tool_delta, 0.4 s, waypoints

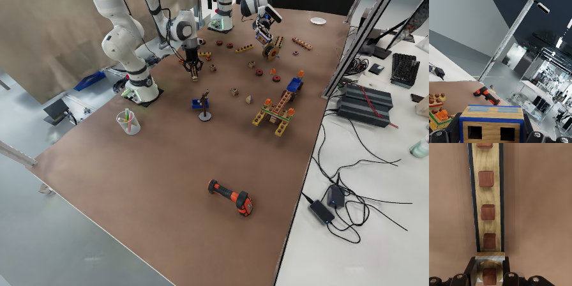R -145 725 1049, 4 98 -21, 98 -1 18, 31. L 253 477 1017, -19 -3 -98, -81 -56 17, 64. Camera 765, -1 83 56, 100 2 0

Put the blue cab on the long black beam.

R502501501500500500469 L500500500500500500460
